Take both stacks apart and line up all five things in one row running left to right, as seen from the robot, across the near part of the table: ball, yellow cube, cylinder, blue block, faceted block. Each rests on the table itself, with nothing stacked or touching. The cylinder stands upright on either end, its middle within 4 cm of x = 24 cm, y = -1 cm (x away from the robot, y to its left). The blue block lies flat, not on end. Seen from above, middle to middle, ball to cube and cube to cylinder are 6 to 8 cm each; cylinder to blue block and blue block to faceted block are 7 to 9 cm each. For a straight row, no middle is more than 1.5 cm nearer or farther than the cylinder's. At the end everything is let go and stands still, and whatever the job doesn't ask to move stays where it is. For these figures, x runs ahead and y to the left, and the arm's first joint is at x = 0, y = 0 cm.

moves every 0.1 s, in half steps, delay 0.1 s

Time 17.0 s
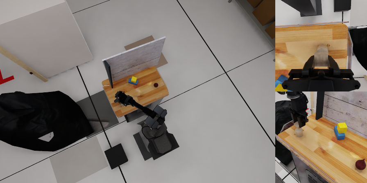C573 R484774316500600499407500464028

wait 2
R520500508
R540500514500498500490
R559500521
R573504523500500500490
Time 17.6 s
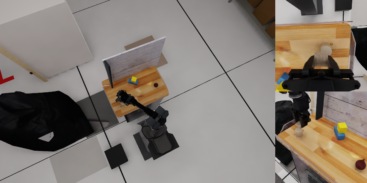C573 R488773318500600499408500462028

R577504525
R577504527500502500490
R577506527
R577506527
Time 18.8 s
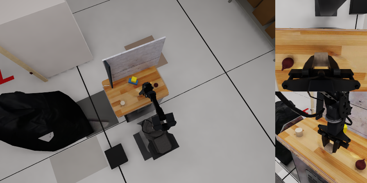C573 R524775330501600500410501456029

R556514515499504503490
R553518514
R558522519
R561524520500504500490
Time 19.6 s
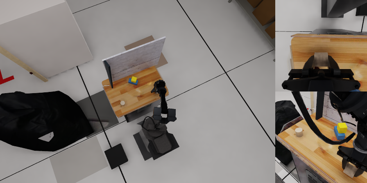C573 R543781336501600499410500456029

R518522505498500501490
R515518504
R509514505
R504514505
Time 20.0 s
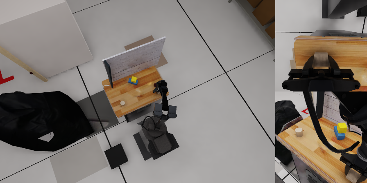C573 R546784336501600498410500456029

R502518504
R501520502
R502518499
R501514497
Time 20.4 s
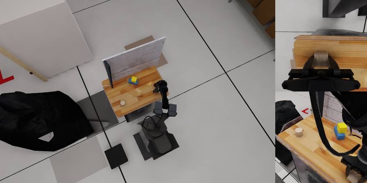C573 R547786337501600499410500456029

R501508497
R500506500
R500506500
R501506497
R499506498
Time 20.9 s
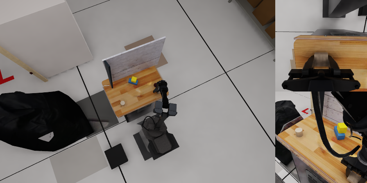C573 R547787337501600499410500456029

hold
hold
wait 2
R500500500500498500528
R502500499500498500528
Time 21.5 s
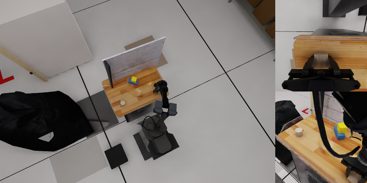C573 R547787338501600499410500456030

R499500498500500500524
R499500498500500500506
hold
hold
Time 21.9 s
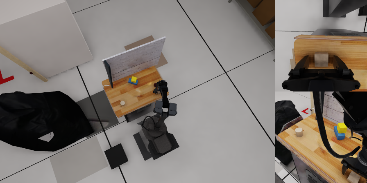C573 R547787338501600499411500455055

hold
R499484498497502499500
R500466500495506498500
R496442511484512494500
R491422527480518492500
R484438541482516491500
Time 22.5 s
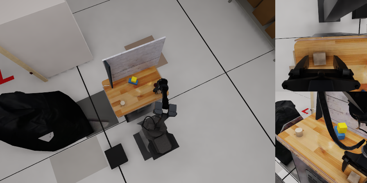C573 R546781337500599488407496463055

R481462540485512492500
R483478535485508492500
R488488521488506494500
R490494520488508494500
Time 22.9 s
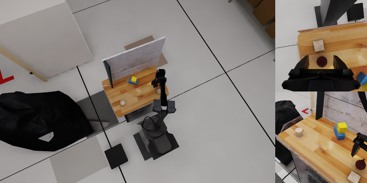C573 R543773344503598479404497472055

R491496518486510494500
R493498517488508493500
R492498515488506494500
R494498512493504495500
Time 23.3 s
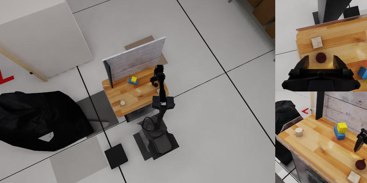C573 R542772347503595470402497479055

R498506505
R501510502
R501510502
R500506500
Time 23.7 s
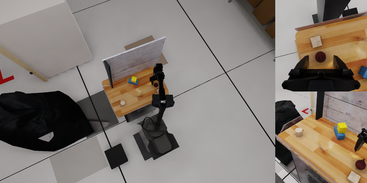C573 R541774348504594467402497480055

hold
hold
hold
hold
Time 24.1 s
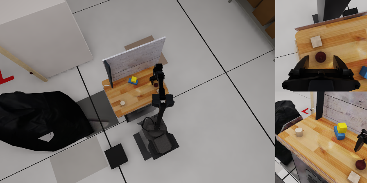C573 R541774348505594467402498481055

hold
hold
R504514500
R506530499
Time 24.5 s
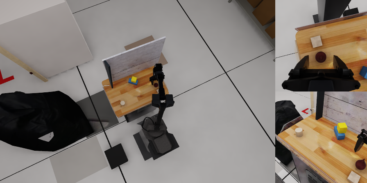C573 R541774348505595468402499480055

R505542497
R504546494
R502542495
R502536495
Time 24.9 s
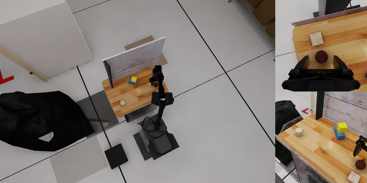C573 R541782349505595469402499480055

R503524496
R502514495
R503508496498500501460
R503504496498500501460
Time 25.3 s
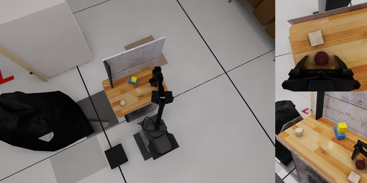C573 R541786349505595468402499480049

R503502496498500501460
R501500497500500500470
R503502496498500501470
R501500497498500501470
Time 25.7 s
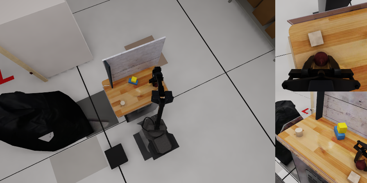C573 R541786349505595468402499480031

R501484497
R502470499
R502450499
R501432502
R499432507
R499440507
